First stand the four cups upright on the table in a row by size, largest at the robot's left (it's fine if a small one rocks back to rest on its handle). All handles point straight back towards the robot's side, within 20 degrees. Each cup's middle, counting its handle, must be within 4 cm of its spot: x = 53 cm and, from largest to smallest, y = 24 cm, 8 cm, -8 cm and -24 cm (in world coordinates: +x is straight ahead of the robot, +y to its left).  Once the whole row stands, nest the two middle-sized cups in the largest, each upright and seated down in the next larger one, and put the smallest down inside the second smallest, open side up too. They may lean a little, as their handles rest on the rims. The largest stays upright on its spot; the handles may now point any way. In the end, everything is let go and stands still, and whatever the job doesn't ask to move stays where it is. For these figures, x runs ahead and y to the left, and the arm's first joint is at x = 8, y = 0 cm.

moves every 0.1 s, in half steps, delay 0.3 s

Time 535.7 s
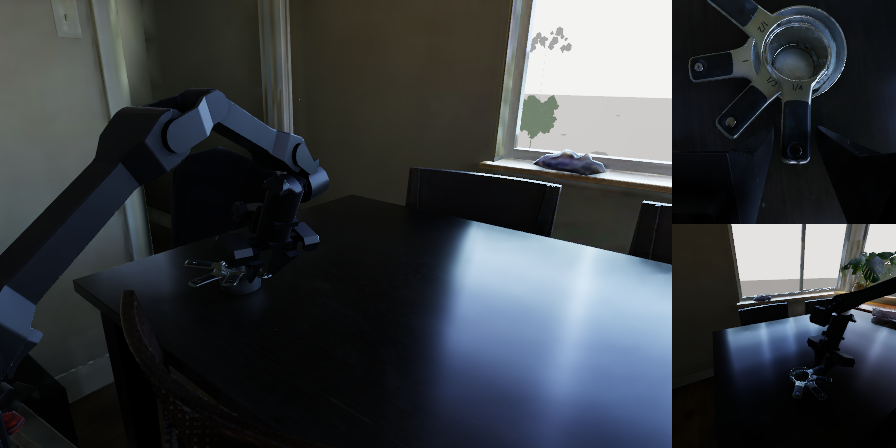C519 R464588438469593519572510568038

hold
R502488501
R502478501
R501470503
R502470501
R501478503
R502480501
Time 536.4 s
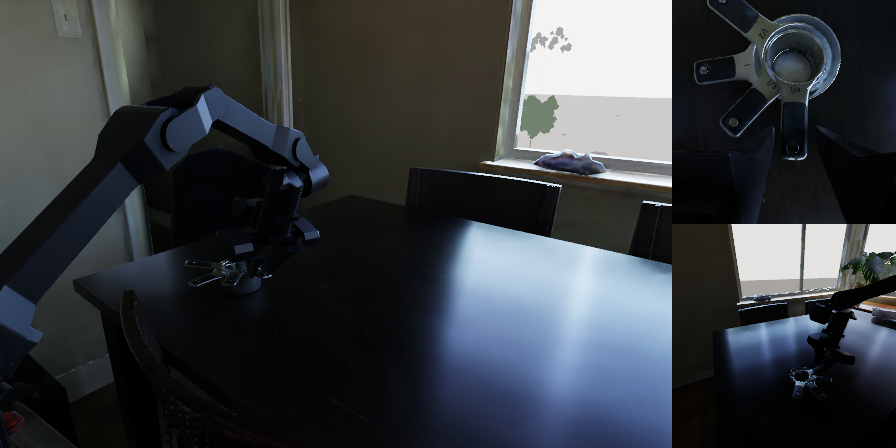C519 R464585438469593519572510568037

R502474501
R502470501
R504470500
R504468501
R505468498502500501540
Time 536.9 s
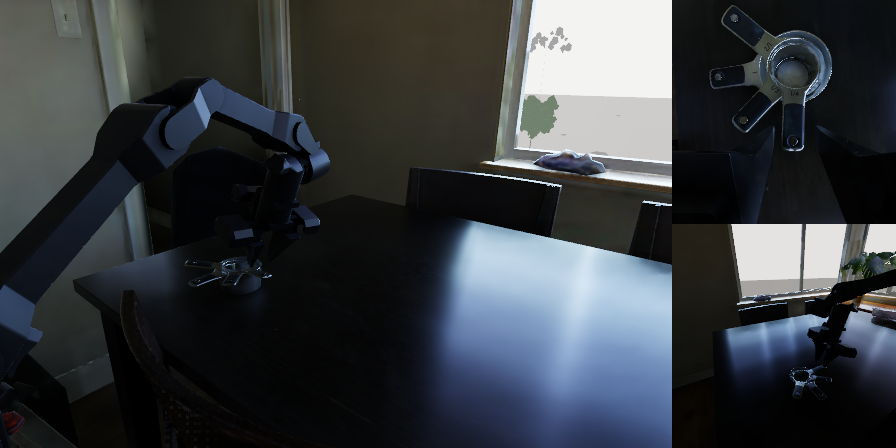C519 R464579438469593519572510568037

R506470496502500501540
R507474494502500501534
R506472496503500499513
R506474496
R503484499
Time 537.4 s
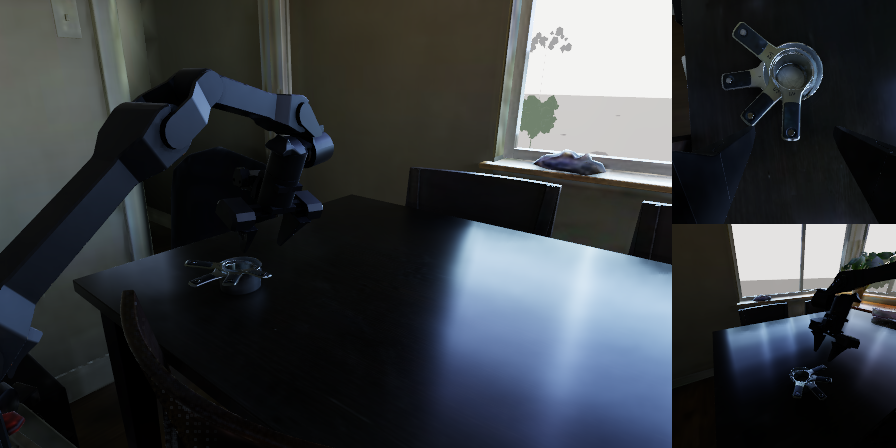C519 R466571437469593520572509568077

R500496500
R500500500
hold
hold
hold
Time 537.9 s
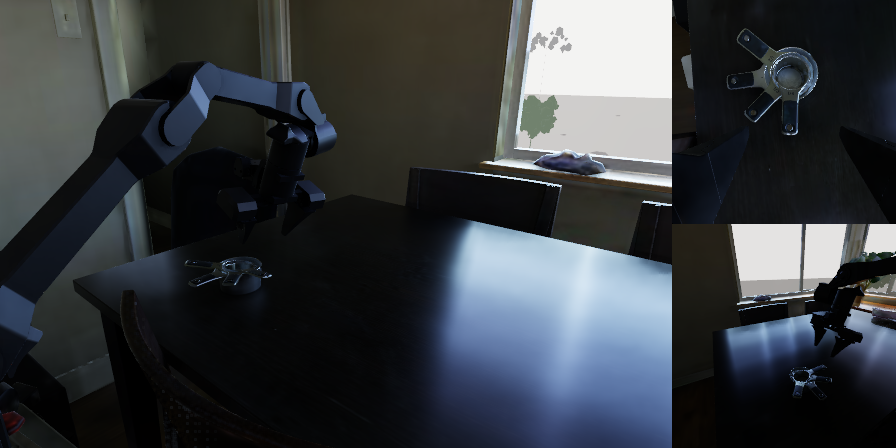C519 R467567437470593521572508568085

hold
hold
hold
hold
hold
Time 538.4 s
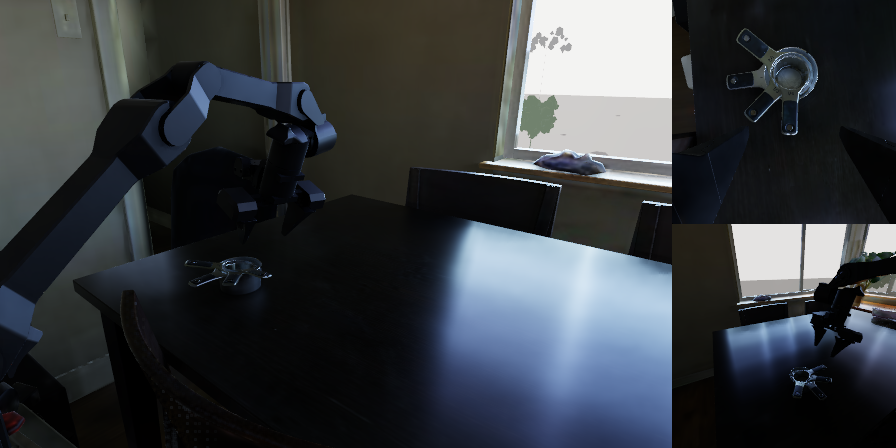C519 R467567437470593521572508568085

hold
hold
hold
hold
hold
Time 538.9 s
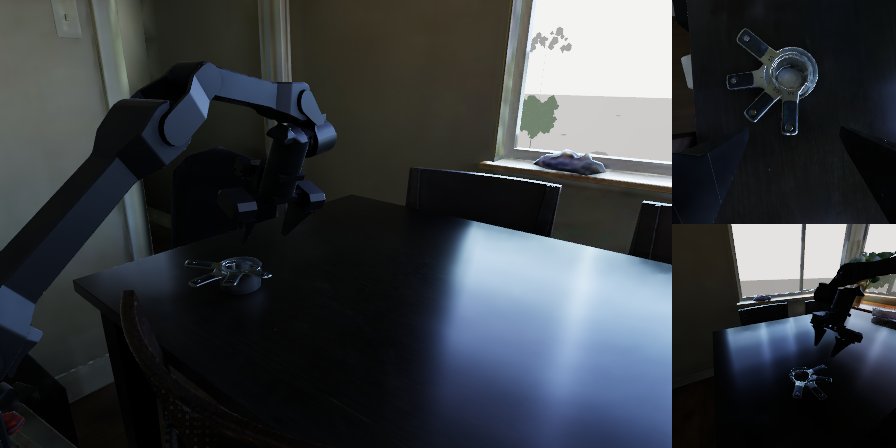C519 R467567437470593521572508568085

done
